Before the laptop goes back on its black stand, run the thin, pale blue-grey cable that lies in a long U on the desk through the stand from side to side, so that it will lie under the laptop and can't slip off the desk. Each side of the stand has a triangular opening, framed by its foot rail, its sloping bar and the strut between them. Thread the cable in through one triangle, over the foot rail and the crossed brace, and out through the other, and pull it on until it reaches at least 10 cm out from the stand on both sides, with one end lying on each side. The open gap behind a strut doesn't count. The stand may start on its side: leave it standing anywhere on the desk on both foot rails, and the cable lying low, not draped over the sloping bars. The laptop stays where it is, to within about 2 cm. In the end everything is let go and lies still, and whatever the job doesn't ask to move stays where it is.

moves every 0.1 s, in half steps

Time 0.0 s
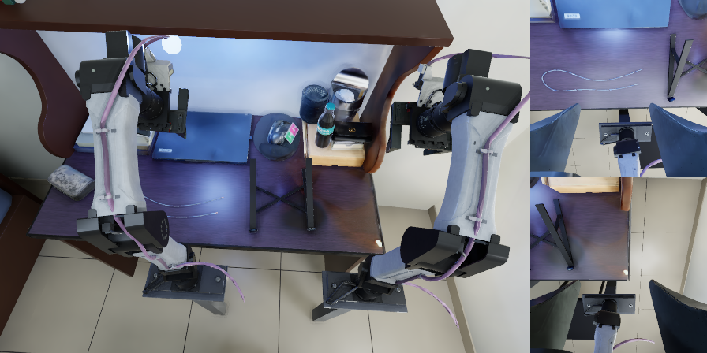C558 R584637352501588547600501494087 L439636363505587548600499492087

L502516498502508498460
L502532494506516496460
L507570486515538489460
L513592477525556483474
L524614467529576479482
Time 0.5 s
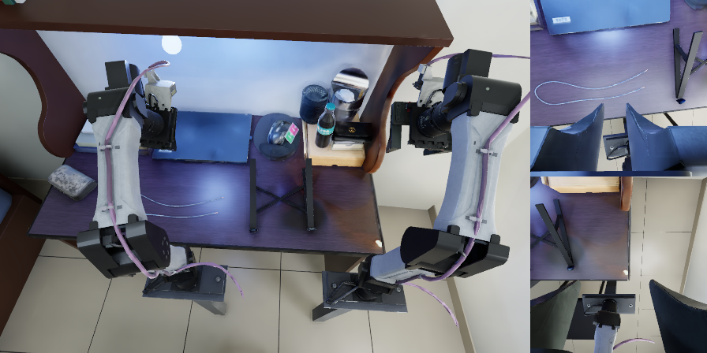C558 R584637352501588547600501494087 L437651362515584551598495479025

L534624468533588478495
L537630472537596476500
L539628476543600474500
L539620482549600474500
L537618490553600473500
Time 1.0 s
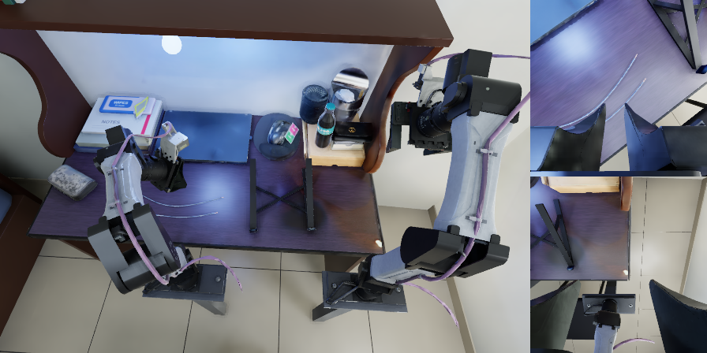C558 R584637352501588547600501494087 L440683353554573542572485433022

L530602498553588477500
L524584501553576479500
L520550507549556484500
L515530511543540488500
L511508513534522494500
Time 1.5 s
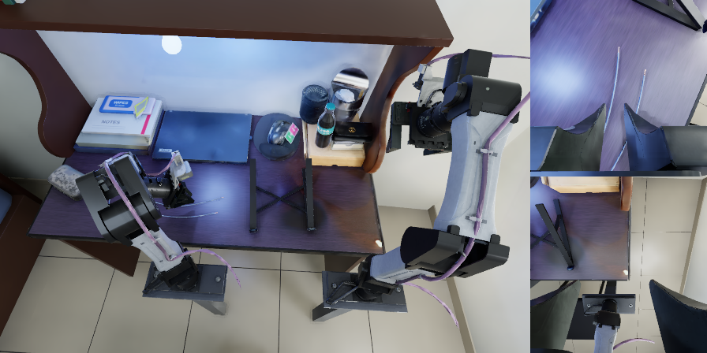C558 R584637352501588547600501494087 L443701351576559527538493408022

L507498512522512493500
L507492510514504493500
L506492508510500493500
L506490508508498492500
L506490508508498492500
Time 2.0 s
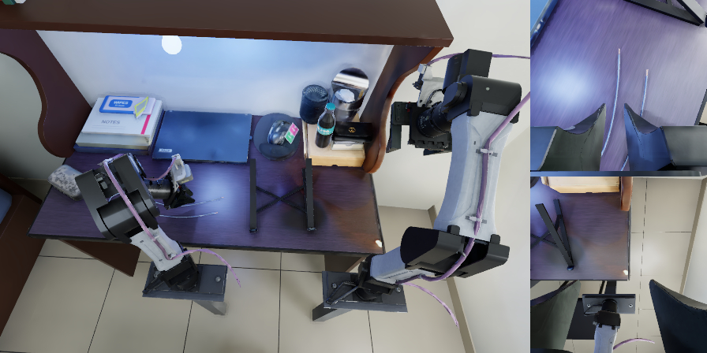C558 R584637352501588547600501494087 L443701351577557528535499406022

L506492506506498494500
L504496502
hold
hold
hold
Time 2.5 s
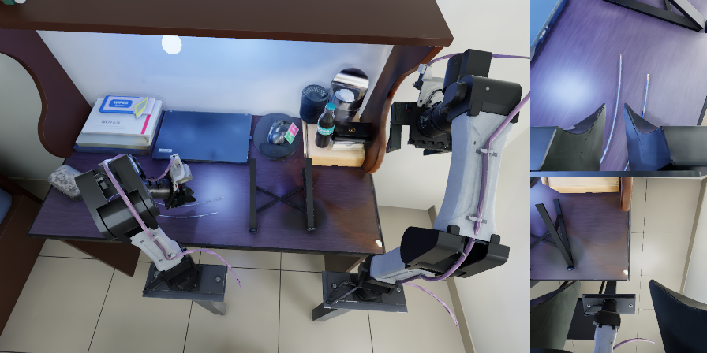C558 R584637352501588547600501494087 L444700352579554530536500407022

hold
L508514502500506498500
L516528503500512496500
L524544501500518494500
L528550503502520492500
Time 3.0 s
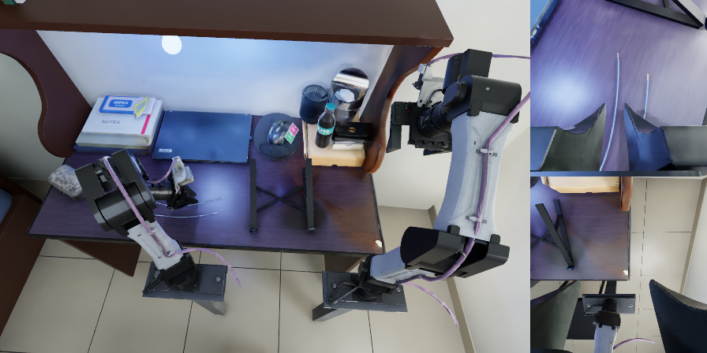C558 R584637352501588547600501494087 L446704352581552526531498405022

L524546501504516494500
L516540501504510496500
L510532501502506500500
L508528500
L508520498
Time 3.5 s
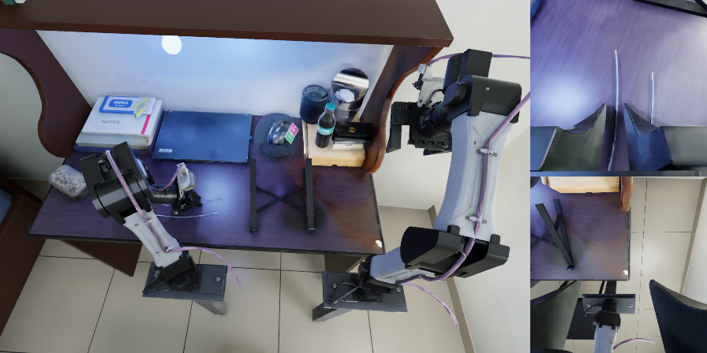C558 R584637352501588547600501494087 L447711353583550524528500404022

L508514496
L506514494496506502500
L504514494496506502500
L504514494496506502500
L502514494496506504500
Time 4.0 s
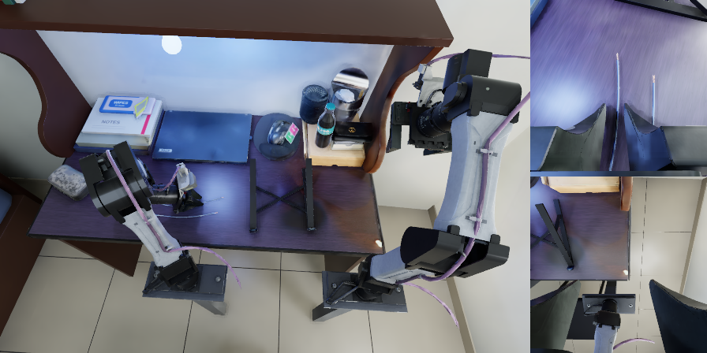C558 R584637352501588547600501494087 L448711353584548525529500404022

L502514492496506506500
L500514492496506506500
L498514492496506506500
L496514492496504506500
L496512494496504506500
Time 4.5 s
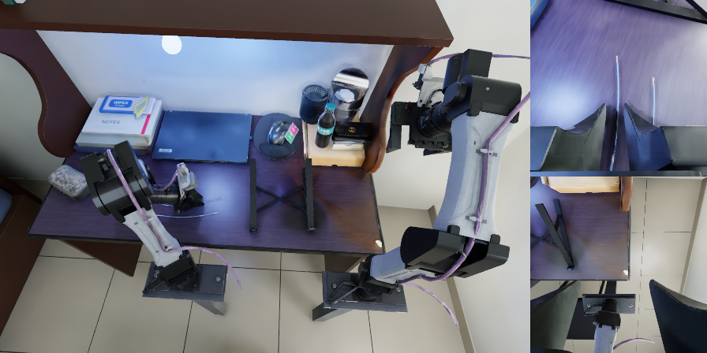C558 R584637352501588547600501494087 L449711353585547525528500404022

L496512492496504506500
L496512492496504506500
L496508492496504506500
L496504492496504506500
L496504494498504506478
L496506494498504508478
L494506496498504508491
L494506496498504506500
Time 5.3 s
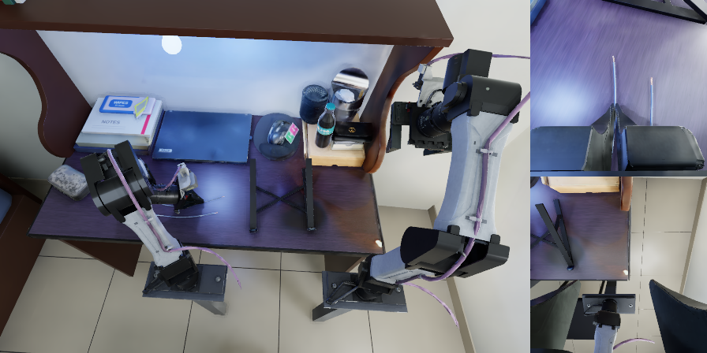C558 R584637352501588547600501494087 L449711353585547524527499404001

L494506496498504506500
L494506498500504506500
L494490500500504508500
L496474502498504506500
L502460504500506508500
L505446514504504508500
L529448525510510508500
L551460529508516506500
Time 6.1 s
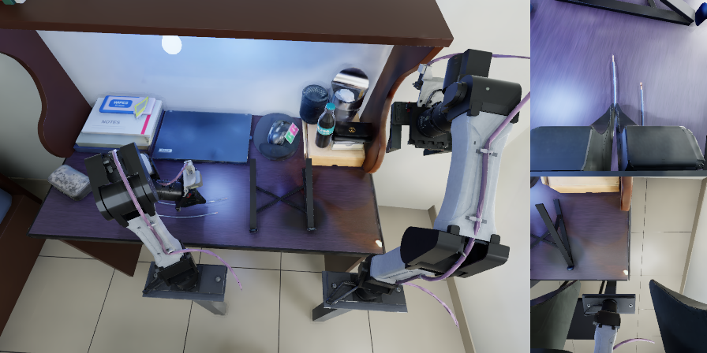C558 R584637352501588547600501494087 L453707351584553514518498402001

L573476526504524506500
L581482526502526506500
L563480525502518504500
L543478524502508502500
L519478523
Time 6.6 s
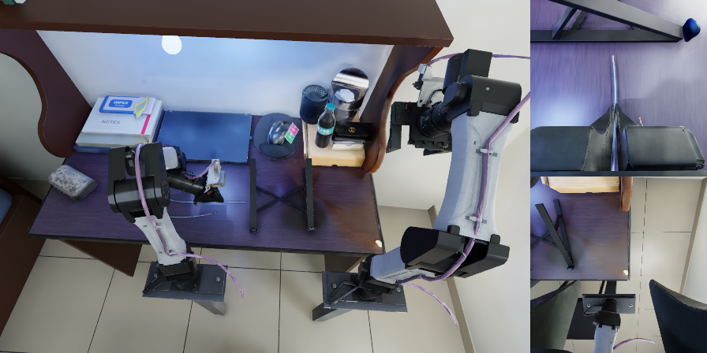C558 R584637352501588547600501494087 L466709352582557497498497400001

L509476522504494496500
L503474524506494496500
L503474522506494494500
L503474522506494494500
L503474522506494494500
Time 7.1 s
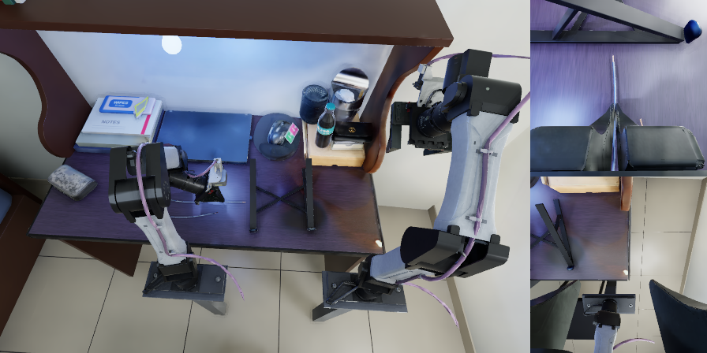C558 R584637352501588547600501494087 L467708352581558497499496400001

L503474520506496494500
L503478514506496494500
L503486510504498496500
L504492502
hold
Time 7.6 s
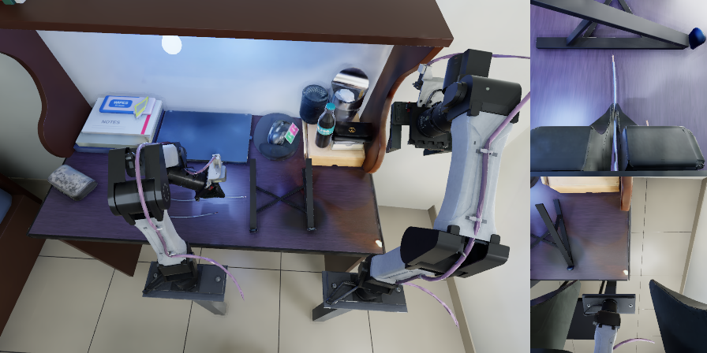C558 R584637352501588547600501494087 L467706355583556500501499400001

hold
hold
hold
L512500499500500496500
L526498497501500490500
L557502491499500478500
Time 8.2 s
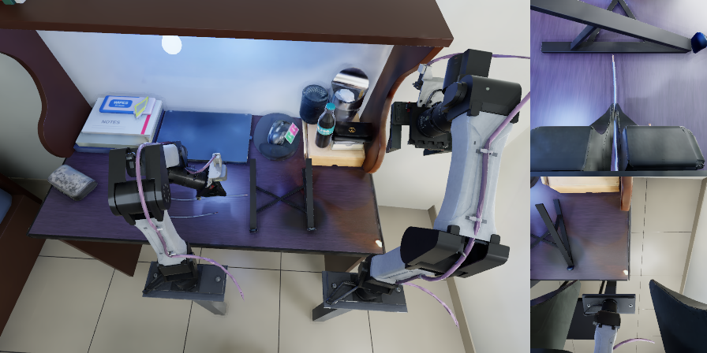C558 R584637352501588547600501494087 L469705357584554502501502400001

L581506480498500466500
L586512464488500463500
L576510458482500465500
L562510461479498471500
L554514463477498477500
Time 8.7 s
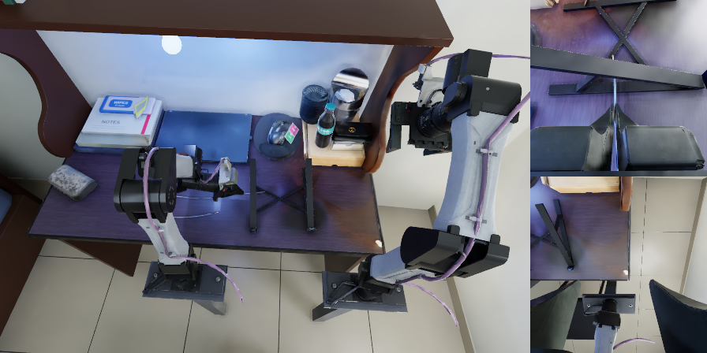C558 R584637352501588547600501494087 L483705358593537504500511401001

L544516462475498485500
L536518462475498489500
L520520463474498493500
L510518464476498497500
L503518470482500499514
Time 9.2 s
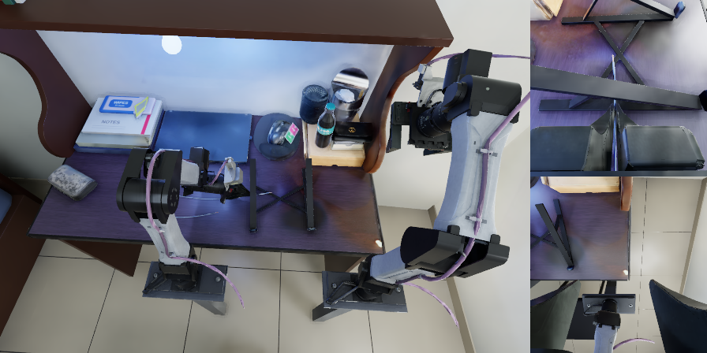C558 R584637352501588547600501494087 L488705356595531503502505400002

L503520472486500499510
L503518474488502499506
L503520474488502499500
L501518478492502502500
L501516484492500502500
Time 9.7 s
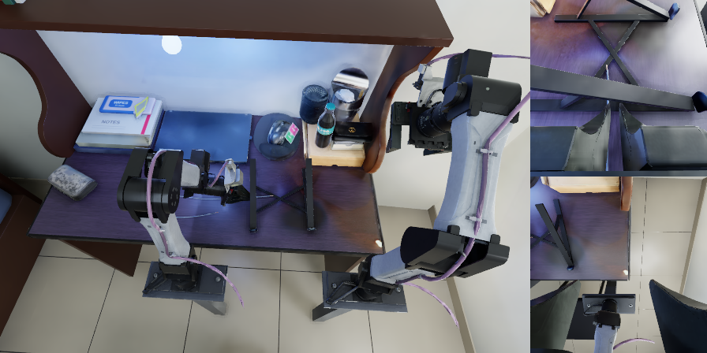C558 R584637352501588547600501494087 L489707354595531502501501400010

L501510490
L486496497498500508500
L472484501499500516500
L463456516510500535500
L460428544527502551500
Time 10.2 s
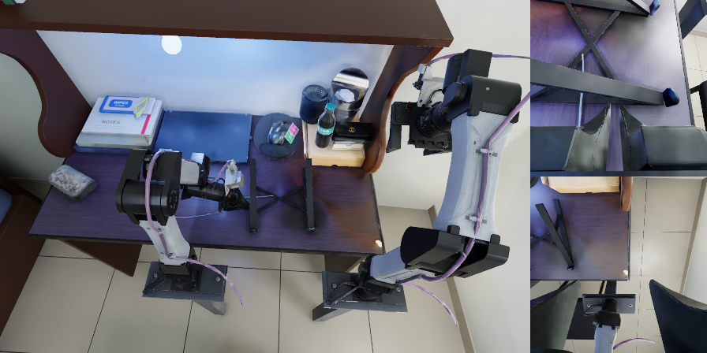C558 R584637352501588547600501494087 L486705347592540495501485401010

L469410551533504564500
L478414545528504574500
L498438536520502583508
L508456536516496589508
L526480539513490597505
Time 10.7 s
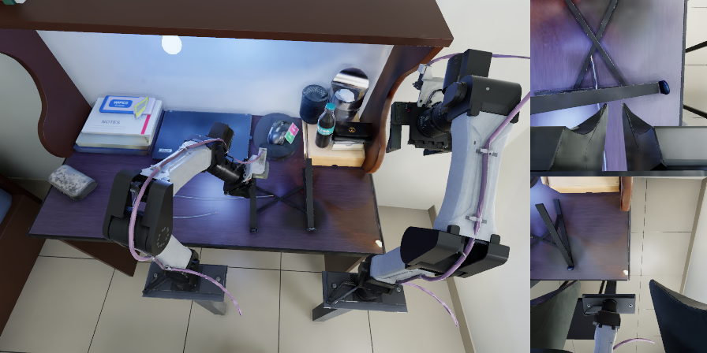C558 R584637352501588547600501494087 L490691349564576492493495400018

L538494544513486603500
L536508546513482597500
L528510549518480587500
L511498551521480563500
L507488550524484545500
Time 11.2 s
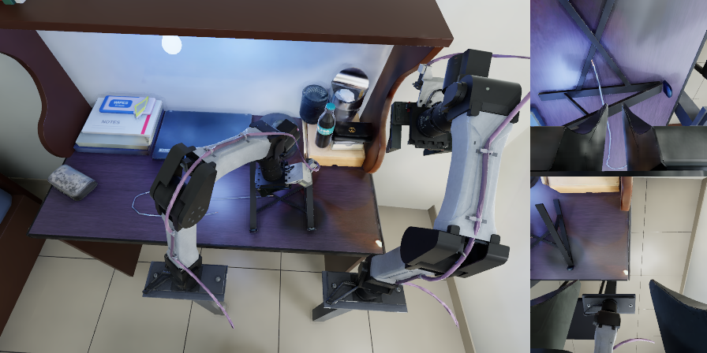C558 R584637352501588547600501494087 L500694351516598491496491400018

L500482542521488525500
L498482536517492513500
L497482528514494507500
L497484524512496505500
L499486524512496503500
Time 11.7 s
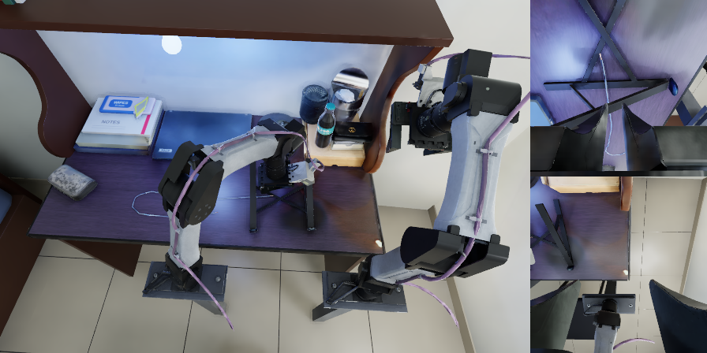C558 R584637352501588547600501494087 L500694353508600495500495400018

L499486522510498502500
L501488518508498502500
L499492512
L498498506
hold
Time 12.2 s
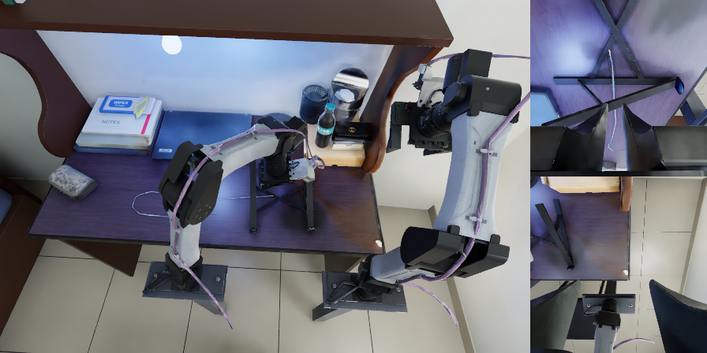C558 R584637352501588547600501494087 L500692356507600500501499400018

hold
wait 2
L498514502
L496528506
L494562506500502500500
L486592501498504504500
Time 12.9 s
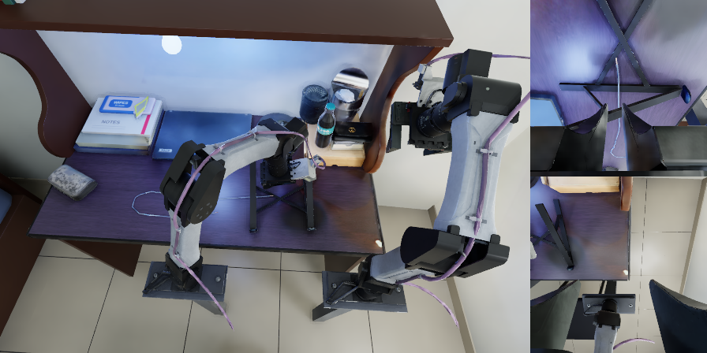C558 R584637352501588547600501494087 L502696358509600502501502400018

L476600491494504508500
L475588489494504508500
L480564491496502506500
L484550491
L484542491
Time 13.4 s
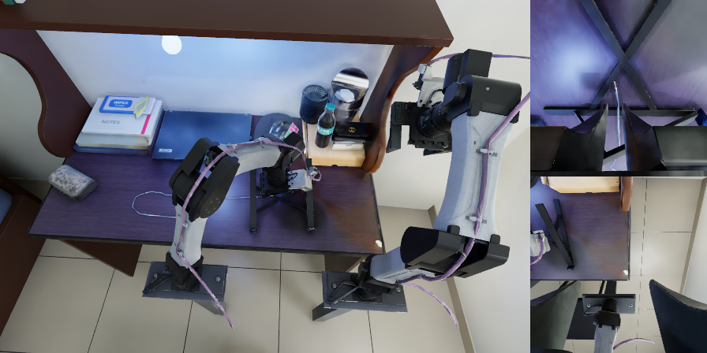C558 R584637352501588547600501494087 L500710358507600501501501400018

L483540489
L485530489
L485522489
L484516491
L486514491
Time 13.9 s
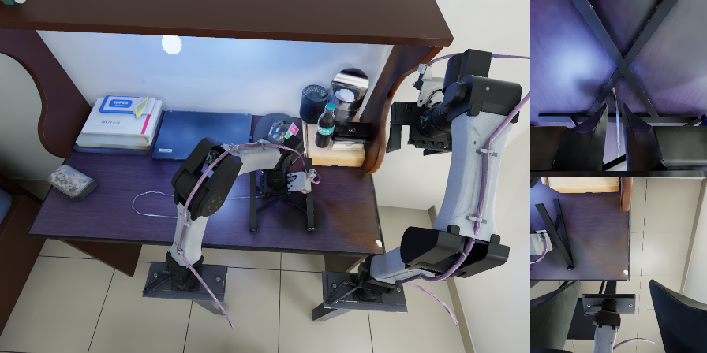C558 R584637352501588547600501494087 L500712358507600501501501400018

L486514491
L488510493
L492506498
L496504500
hold
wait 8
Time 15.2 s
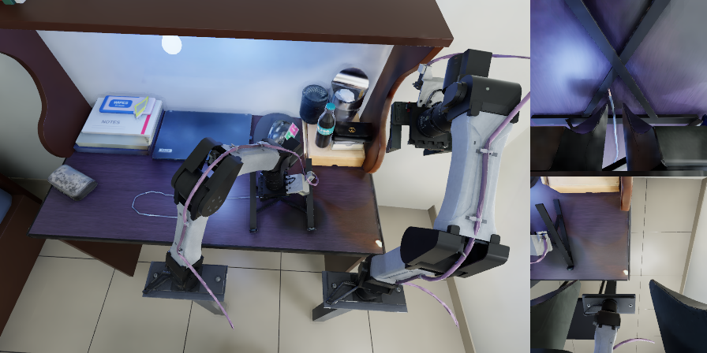C558 R584637352501588547600501494087 L499714357506600500500500400018

L496502500500502500482
L496502500500502500482
L498502500500502500494
hold
hold
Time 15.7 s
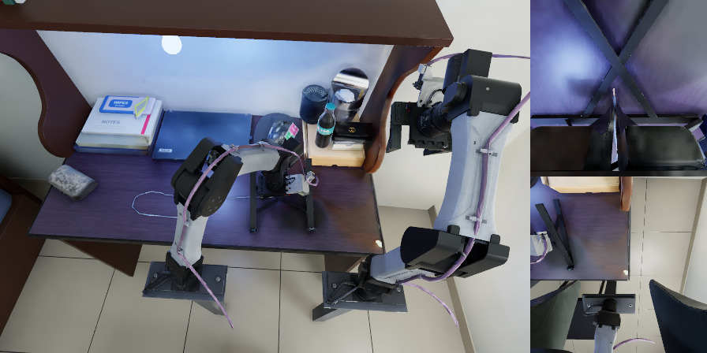C558 R584637352501588547600501494087 L499714357506600499500499400001

hold
L500492500
L502482500
L506462500
L510442502
L519438511504500494500
L529438521508500490500
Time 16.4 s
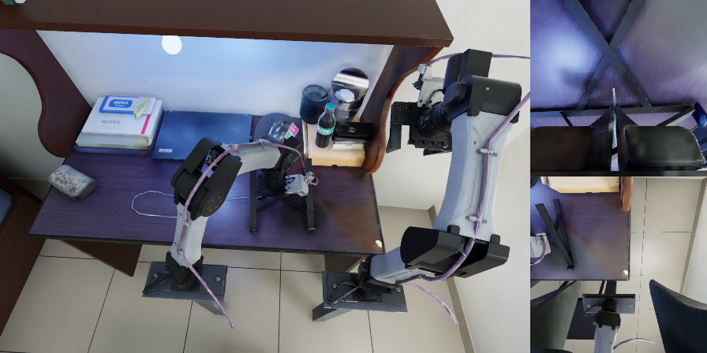C558 R584637352501588547600501494087 L497711355502600496500496400001

L527448517508500490500
L525456515508500490500
L538460506509500486500
L554460497509500484500
L585460482507498478500
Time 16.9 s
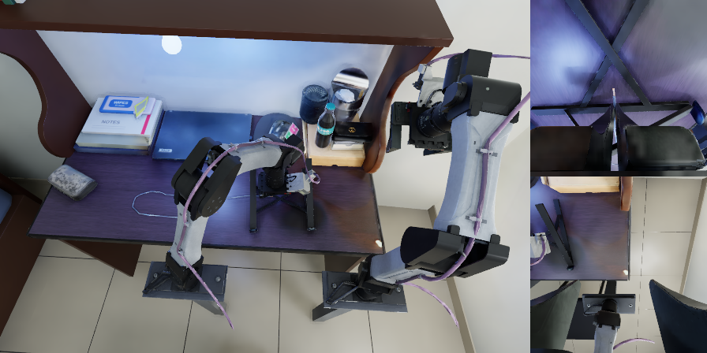C558 R584637352501588547600501494087 L499710355503600496499496400001

L618458468507498472500
L634458463506496468500
L630462458502494468500
L602476467499492474500
L577492474499492480500
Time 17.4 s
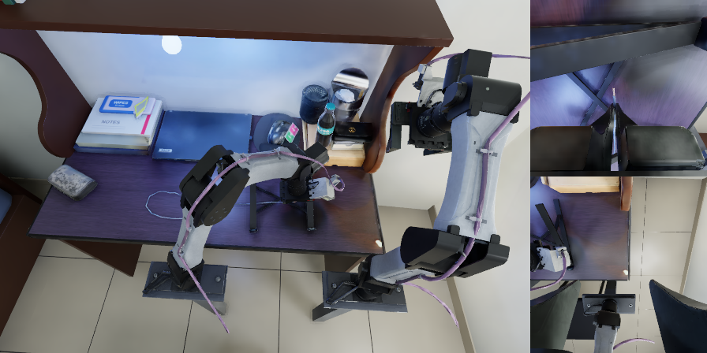C558 R584637352501588547600501494087 L518707349517599500498501400001

L551506485497494486500
L533516490497496490500
L521510489496496494500
L513506485494498498500
L511500483494498498520
